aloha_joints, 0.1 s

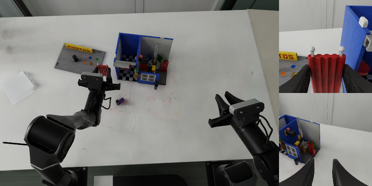R joints 17 32 -35 -2 30 3, 223 -231 305, 89 25 -38, 27 -96 -1, 25. L joints -29 105 -31 -21 -55 3, 410 168 127, 95 -14 -28, -14 -99 0, 45. Camera 4 38 957, 35 -2 -94, -3 -100 1
[-0.503, 1.829, -0.537, -0.360, -0.956, 0.048, 0.45, 0.305, 0.558, -0.610, -0.031, 0.522, 0.047, 0.25]

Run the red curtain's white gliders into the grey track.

[-0.534, 1.840, -0.559, -0.395, -0.976, 0.066, 0.00, 0.305, 0.558, -0.610, -0.031, 0.522, 0.047, 0.25]
